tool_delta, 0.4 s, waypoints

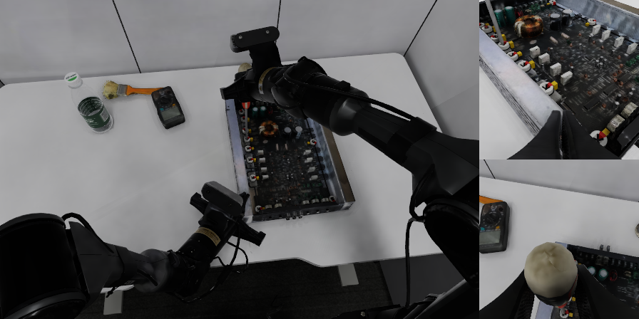R 14 483 447, -32 67 67, 92 6 38, 28. L 7 638 257, 47 45 76, 85 0 -53, 0. Camera 700, 0 87 49, 100 0 0

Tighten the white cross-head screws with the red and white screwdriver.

R470505507470497522472 L470497499500489502500
